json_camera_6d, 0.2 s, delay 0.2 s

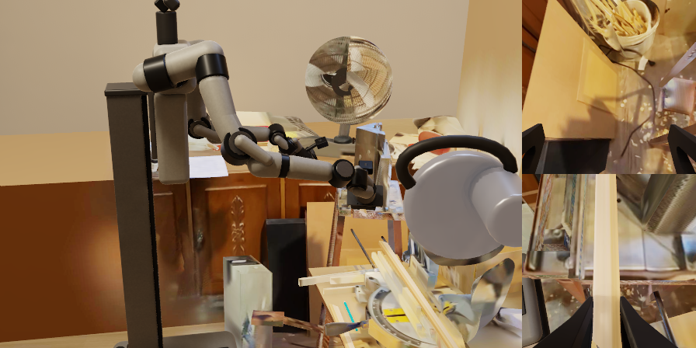R 306 97 1817, 8 42 91, 99 5 -11, 19. L 224 -8 2288, 69 56 45, 13 52 -85, 89. Base. Camera 894, 0 -94 -34
{"right": {"position": [0.306, 0.097, 1.817], "rotation": [0.088, -0.908, 0.409, 0.993, 0.046, -0.111], "gripper": 0.019}, "left": {"position": [0.224, -0.008, 2.288], "rotation": [0.708, -0.645, -0.287, 0.129, 0.518, -0.846], "gripper": 0.089}, "base": [0.000, 0.000, 0.000]}

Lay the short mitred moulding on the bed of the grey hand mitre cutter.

{"right": {"position": [0.312, 0.083, 1.852], "rotation": [0.078, -0.911, 0.405, 0.993, 0.037, -0.109], "gripper": 0.000}, "left": {"position": [0.224, -0.008, 2.288], "rotation": [0.707, -0.646, -0.287, 0.129, 0.518, -0.846], "gripper": 0.089}, "base": [0.000, 0.000, 0.000]}
